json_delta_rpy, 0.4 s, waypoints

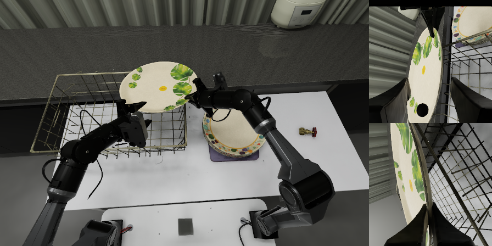R 407 -33 296, 49 67 -56, -47 -34 -82, 3. L 320 113 346, 70 -57 -42, -57 -10 -81, 58. Camera 4 5 865, 47 -3 -88, -6 -100 0

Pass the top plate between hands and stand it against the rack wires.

{"right": {"position": {"x": 0.7, "y": 20.5, "z": 32.3}, "rotation": {"roll": 3.7, "pitch": -2.9, "yaw": 2.4}, "grip": 0.00}, "left": {"position": {"x": -5.4, "y": -10.5, "z": 22.5}, "rotation": {"roll": -2.1, "pitch": -1.3, "yaw": -2.2}, "grip": 0.56}}
